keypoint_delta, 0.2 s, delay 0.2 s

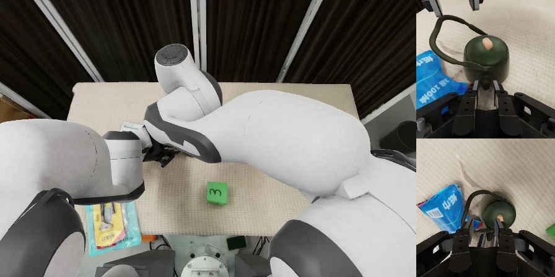R -78 724 346, 0 100 -1, 69 -1 -72, 32. L -128 815 285, 65 70 30, 42 -1 -91, 18. Camera 873, -1 93 37, 100 1 0

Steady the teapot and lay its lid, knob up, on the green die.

R508500483490500497507501503 L500500500492500517508500484
